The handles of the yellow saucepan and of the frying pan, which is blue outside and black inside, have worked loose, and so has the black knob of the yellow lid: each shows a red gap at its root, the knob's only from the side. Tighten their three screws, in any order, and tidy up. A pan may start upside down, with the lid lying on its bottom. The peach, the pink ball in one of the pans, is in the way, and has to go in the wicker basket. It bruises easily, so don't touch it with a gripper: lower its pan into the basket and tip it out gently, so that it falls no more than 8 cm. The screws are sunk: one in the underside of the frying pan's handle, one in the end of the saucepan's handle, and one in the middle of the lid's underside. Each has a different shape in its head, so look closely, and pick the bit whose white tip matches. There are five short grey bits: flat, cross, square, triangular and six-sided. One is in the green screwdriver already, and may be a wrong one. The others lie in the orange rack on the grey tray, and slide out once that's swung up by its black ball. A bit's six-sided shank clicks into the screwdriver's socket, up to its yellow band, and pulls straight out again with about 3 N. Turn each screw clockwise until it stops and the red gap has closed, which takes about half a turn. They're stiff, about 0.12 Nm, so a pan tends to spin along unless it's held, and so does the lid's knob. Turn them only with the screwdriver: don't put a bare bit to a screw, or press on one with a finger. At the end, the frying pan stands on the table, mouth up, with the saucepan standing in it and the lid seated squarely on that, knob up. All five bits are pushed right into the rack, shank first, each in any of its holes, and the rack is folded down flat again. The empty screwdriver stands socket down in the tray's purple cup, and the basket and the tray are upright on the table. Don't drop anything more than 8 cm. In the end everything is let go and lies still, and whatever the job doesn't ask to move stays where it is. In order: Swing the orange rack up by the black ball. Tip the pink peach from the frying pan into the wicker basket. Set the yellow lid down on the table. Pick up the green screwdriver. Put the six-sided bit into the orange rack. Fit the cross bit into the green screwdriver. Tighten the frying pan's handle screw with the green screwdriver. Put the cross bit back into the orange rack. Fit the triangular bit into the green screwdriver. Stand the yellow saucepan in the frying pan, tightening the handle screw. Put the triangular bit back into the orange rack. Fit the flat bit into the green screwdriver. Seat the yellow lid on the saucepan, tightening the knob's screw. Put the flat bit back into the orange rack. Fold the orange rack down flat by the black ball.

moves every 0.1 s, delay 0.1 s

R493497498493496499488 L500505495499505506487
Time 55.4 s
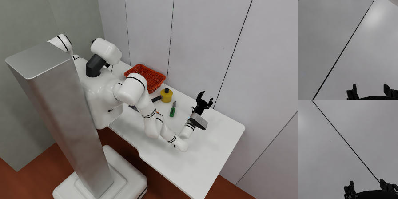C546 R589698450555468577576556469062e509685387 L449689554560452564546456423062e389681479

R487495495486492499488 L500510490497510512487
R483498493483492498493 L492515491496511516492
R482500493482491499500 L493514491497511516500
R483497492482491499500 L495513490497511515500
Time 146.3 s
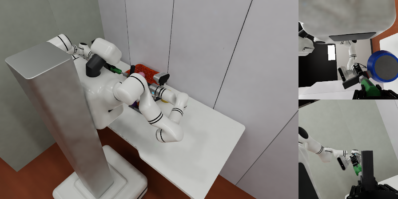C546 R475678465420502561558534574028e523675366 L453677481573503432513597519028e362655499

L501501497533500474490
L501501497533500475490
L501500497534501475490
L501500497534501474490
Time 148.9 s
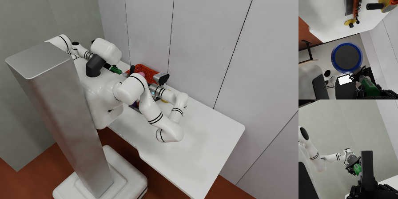C546 R475678465420502560558533575028e523675366 L453678481582510444557475578028e358664484

L495499500493501505490
L491499505
L487499509
L487499509
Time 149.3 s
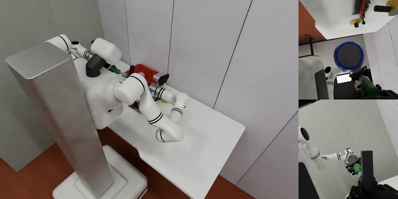C546 R475678464420502560557534575028e523675366 L449678483581510443558482579028e357662486

L489500508
L491500507
L493500506
L495500504
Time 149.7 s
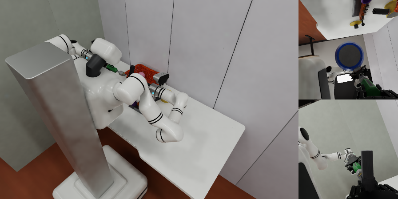C546 R475678464420502560557534575028e523675366 L446678486581510443558482579028e357661487

L495499504
L495499504
L495500504
L496500503
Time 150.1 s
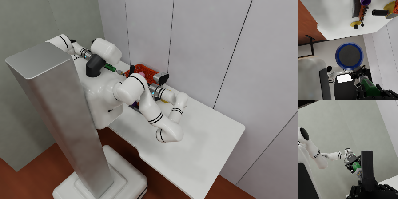C546 R475678464420502560557534575028e523675366 L444678487581510443558482579028e357660488

L498500502
hold
hold
hold
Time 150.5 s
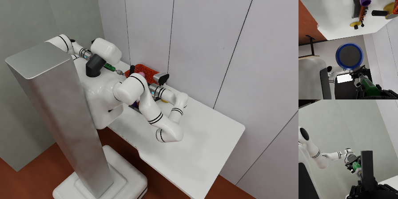C546 R475678464420502560557534575028e524674366 L443678488581510442558482579028e357660489

R512510499496499495490 L500499500488501509490
R524520497493499489490 L500499500475500518490
R524519497494499489490 L500500499479500516490
R522519495493498489490 L500501500480500516490
R526522495492498487490 L500500500474500520490
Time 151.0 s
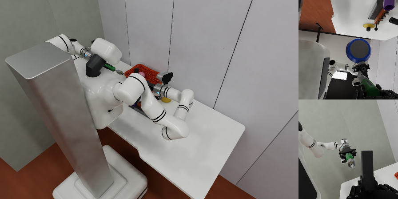C546 R484685463420518558560533572028e530669367 L443678488578510439557525578028e357657492

R523519496494499489490 L500499500479501516490
R523519496494499489490 L499499500480501515490
R526522495493498488490 L500500500474500520490
R523519496494498489490 L500500499479500516490
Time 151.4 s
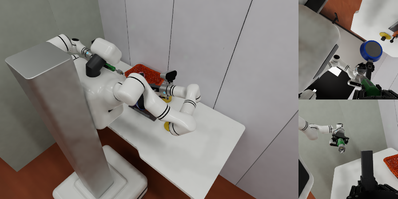C546 R494694462424536554564530570028e537663369 L443678488576508435544566561028e359655497

R523519496493498489490 L500499499479501515490
R526522495492498487490 L499499499474501520490
R524518496494499489490 L500499500479501516490
R523518496494499489490 L500499500479500516490
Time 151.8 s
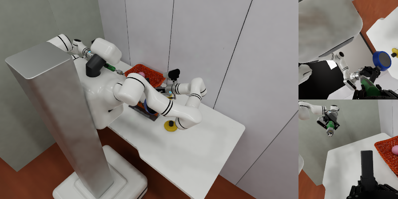C546 R505702460431554548568526569028e543656373 L443677488574505432522593530028e362653500

R527523495492499488490 L500499499474500520490
R524518496493499489490 L500499500479500515490
R524518496494498489490 L500499500479500515490
R527521495493498488490e506492513 L500500499474501520490
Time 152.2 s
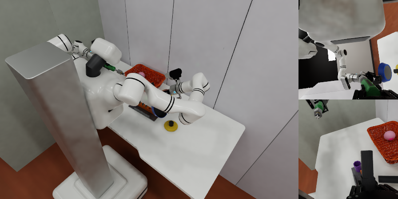C546 R513709459438567542570523568028e545652376 L443677488573501432499600500028e364653502

R524518496493499489490 L501500500479501516490
R523517497494498489490 L501499500479500515490
R528521495493498487490 L500499499473500519490
R525518496494499489490 L500499499478500516490
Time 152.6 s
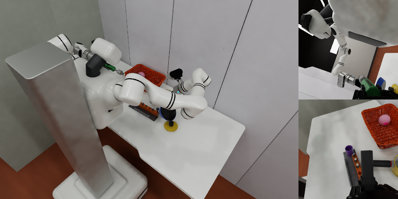C546 R524718456450580533572518567028e547649381 L443677488574496432472589464028e365653503

R524517497494499489490 L501499499479500516490
R528521496492498488490 L501500500474501520490
R525517497494498489490 L500501500479500516490
R523516498494498489490 L500500500479500515490
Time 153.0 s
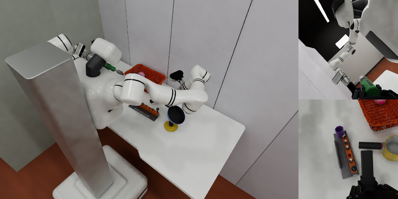C546 R534725455462589524574513566028e548647386 L443677488575492434453564439028e365653503

R526520496493499488490 L500501500474500520490
R523517497494499490490 L500500500479500516490
R523517498494498490490 L500500500479500516490
R527521497493498488490 L500501500474500520490
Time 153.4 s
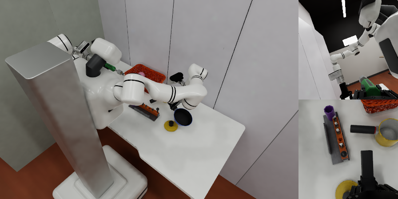C546 R545734453478597513574508566028e548646393 L444677488577489438440517422028e364652503

R523517498494498489490 L500501500479500516490
R522517498494498489490 L499501500491500507490
R526520497493498488490
R523517497493498490490
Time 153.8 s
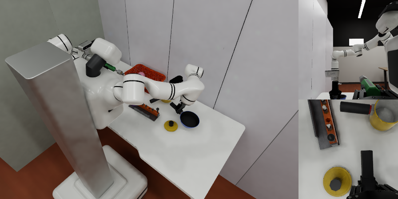C546 R554741451492600504574503567028e547647399 L444677488579489439439501421028e364651503

R515521500495499493490 L495500505
R512530500497498494490e488517515 L490500511
R507525498497498496490e489516510 L492499509
R501520498 L497499502
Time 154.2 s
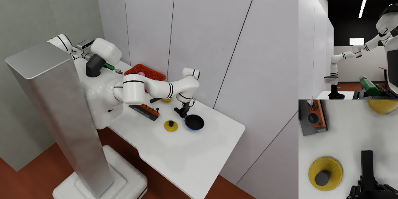C546 R560750451500600499574501568028e543650405 L441677492579490439439501421028e365651503

R500519500
R500512500500499499519
R500504500500499499519
R501501499500500500516
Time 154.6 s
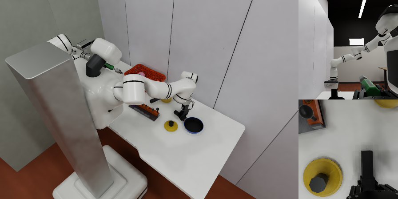C546 R560755451501600499573500568043e541653407 L441677492579490439439501421028e365651504

R502501497
R501501498
hold
hold
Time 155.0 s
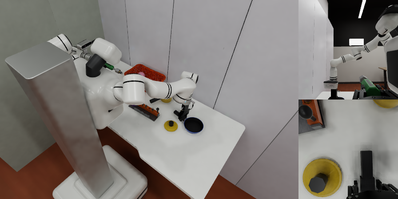C546 R560755451501600499573500568046e542652406 L441677491579489439439501421028e365651504

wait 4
R499485500
R498470500501500501500
R500463502
R493468501504500504489
R481472504508499508489 Le502497503
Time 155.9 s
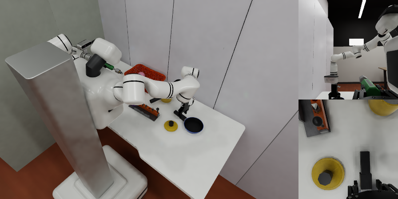C546 R555741453495600504572501569039e545648400 L440677491579489439439500421028e365651504

R482478501507500507493 Le502497503
R480480500507500508500 L501499503
R475479503509499510500 L500501501
R480483501507499509500
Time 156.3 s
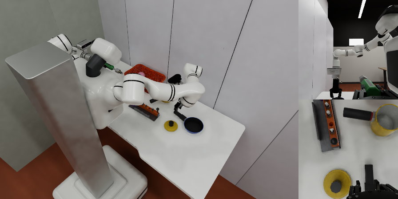C546 R545733454482597515571502570036e548647391 L441677491579489439439501421028e366651504

R480484501507500509500
R475480504509500510500
R479484502508499508500
R479484502508499508500
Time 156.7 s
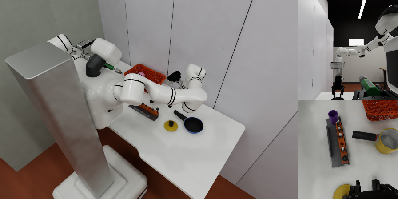C546 R537726456471592525570503571036e548648385 L441677491579489439439501421028e366651504

R475480504509499510500
R479483503507500509500e495510487
R479484502507500509500e494512488
R471482503509499511500
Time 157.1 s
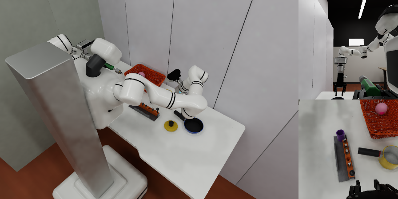C546 R528719458459584535569503572036e546651379 L441677491579489439439501421028e366651504

R475484503507499509500
R477484504507499509500
R473480505510499510500
R476484503508499509500
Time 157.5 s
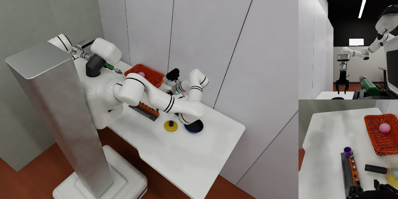C546 R516710459446571545567503574036e543655374 L441677491579489439439501421028e366651504

R476484503507499509500
R473479505509499511500
R476483504508499509500
R476483504508499509500
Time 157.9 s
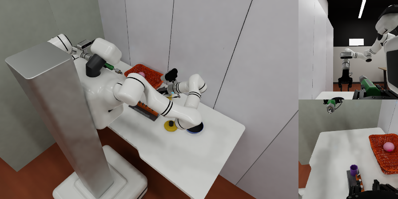C546 R507704461438560551565504575036e540660371 L441677491579489439439501421028e366651504

R472479506510499511500
R477482504508499510500
R477482504508499509500
R473479505509499511500
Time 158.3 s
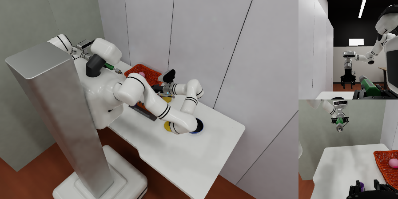C546 R498697463430544556564502577036e535665369 L441677491579489439439501421028e366651504

R476482504508499509500
R477482504508499509500
R473478505509499511500
R476482504508499510500
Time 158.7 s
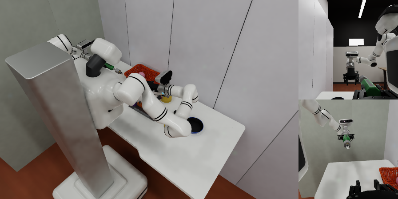C546 R487689465424527560562502578036e529671368 L441677491579489439439501421028e366651504

R476482504508499509500e479517503
R475480505508499510500
R476481504508499509500
R481487505505500507500
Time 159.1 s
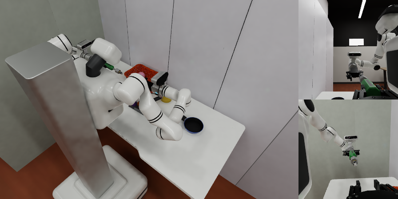C546 R478682466421510560561501579036e521677369 L441677491579489439439501421028e366651504

R484491506504500505500
R487493505503499503500
R490495504
R491496504502500501500
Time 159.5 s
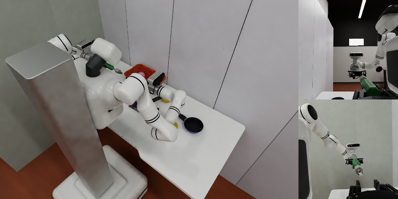C546 R473679468421504561561501579036e517679370 L441677491579489439439501421028e366651504

R492496504
R493497503501500502500
R494497502
R494497502501500502500
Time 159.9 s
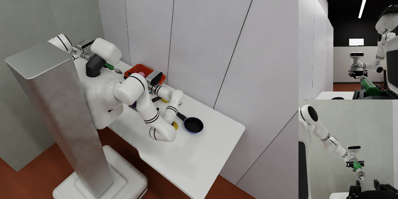C546 R470678470421502561561500579036e515681371 L441677491579489439439501421028e366651504

R495497502
R497499501
hold
hold
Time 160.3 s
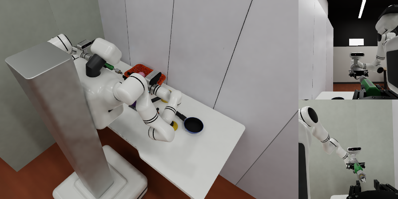C546 R469677470421500561561501579036e514681372 L441677491579489439439501421028e366651504

hold
R489500508
R478501515
R478499515
R483498513
R491498507501499500465
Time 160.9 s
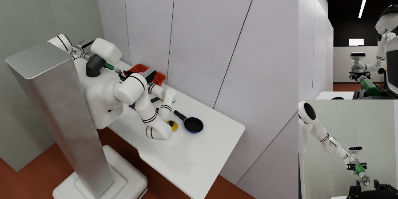C546 R460678476421500561561501579028e512683375 L441677491579489439439501421028e366651504

R496498502501499500465
R500500501501500500480
R500499500501500500490
R500499500500500500490
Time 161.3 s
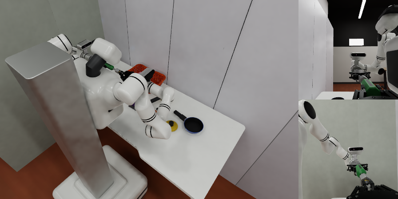C546 R460678476420500560560500580012e511683376 L440677491579489439439501421028e366651504

R501499500500500500490
R509500494
R517500487
R525501482
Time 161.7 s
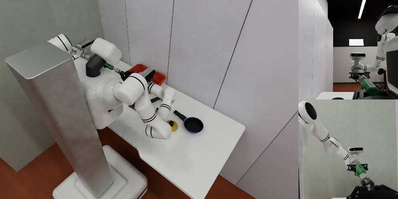C546 R463678474420499560560499580012e512682374 L441676491579489439439501421028e366651504

R528501479
R527502480
R523511487494500494490
R519520493490500488490
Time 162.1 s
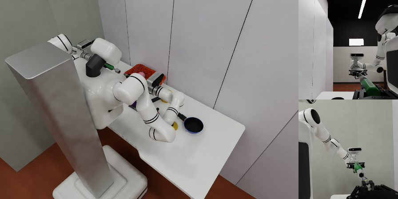C546 R473679467420503560560501580012e518679370 L441677491579489439439501421028e366651504

R516523498490499484490
R514524501490499484490
R513523502490500484490
R512523502489500484490
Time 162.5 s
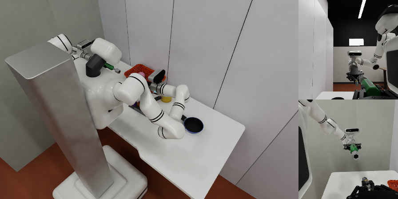C546 R479689467424529558560501580012e527673370 L441677491579489439439501421028e366651504

R512523502490499484490
R513523502490499484490
R513523502490499484490
R513522502490499484490
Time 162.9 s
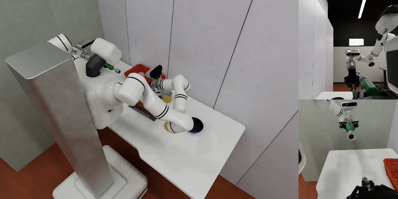C546 R484699467432554550560501580011e535666375 L441677491579489439439501421028e366651504

R513521502490499484490
R514521503490498483490
R514521503490498484490
R513520503491499484490
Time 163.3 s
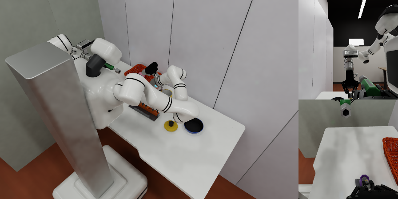C546 R490709468448577538560501580012e542659387 L441677491579489439439501421028e366651504

R514521503490499484490
R513520503490498484490
R513520504490499485490
R511519504490499485490
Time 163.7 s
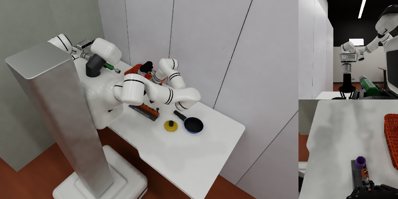C546 R495718468464590526560501580012e543654399 L441677491579489439439501421028e366651504

R511519504490499485490
R510519504491498485490
R511520504490498485490
R509518504491498486490
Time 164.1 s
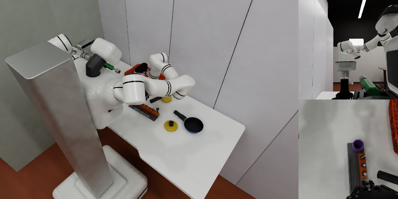C546 R501727468485598510560501580012e539651413 L441677491579489439439501421028e366651504

R504510504495499491490
R501508502497499495490
R503511502497500496490
R502511501498500497490
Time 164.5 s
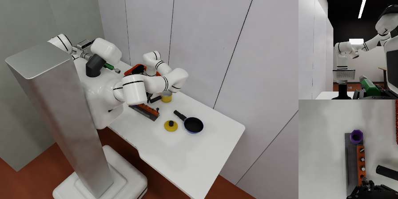C546 R502732469495600503560500580012e534650421 L441677491579489439439501421028e366651504

R501508501499499498490
R501507501498499498490
R501507501
R501507501499499498490e493506504
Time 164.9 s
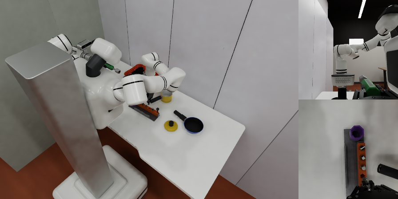C546 R503735469498600501559500581012e531651423 L441677491579489439439501421028e366651504

R502507501499500497490
R500506500
R500502500
hold
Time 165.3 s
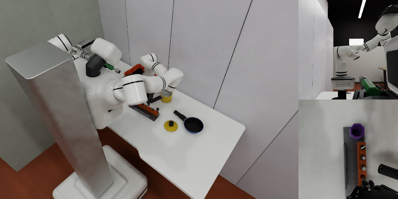C546 R503737469500600500559500581012e530653424 L441677491579489439439501421028e366651504

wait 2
R502510499
R503518498
R502520496499501500490
R501512498
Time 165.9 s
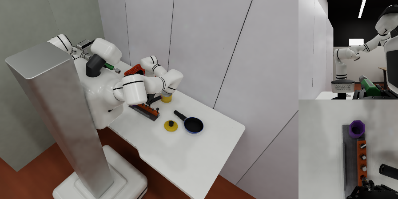C546 R504742469500600500560500580012e529654423 L441677491579489439439501421028e366651504

R500510499
R500510500
R499510499
R500506499
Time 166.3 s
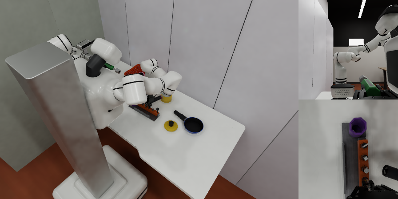C546 R504746469500600500560500580012e528656423 L441677491579489439439501421028e366651504

R500506499
R500507500
R500508500
R500508500
